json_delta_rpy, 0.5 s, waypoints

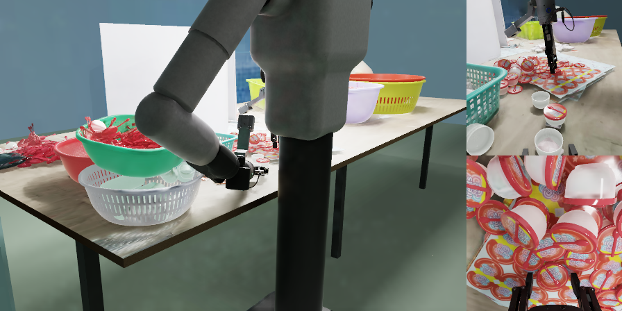R 331 -376 35, -18 5 -98, 22 -97 -9, 52. L 223 -88 18, 45 -85 -28, -89 -46 0, 57. Camera -521 867 384, 63 -73 -26, -76 -65 0

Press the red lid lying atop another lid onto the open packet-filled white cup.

{"right": {"position": {"x": -1.3, "y": -0.8, "z": -3.1}, "rotation": {"roll": -0.3, "pitch": 0.2, "yaw": 0.2}}, "left": {"position": {"x": 5.8, "y": -9.2, "z": -2.7}, "rotation": {"roll": 0.4, "pitch": 0.1, "yaw": 0.0}, "grip": 0.82}}
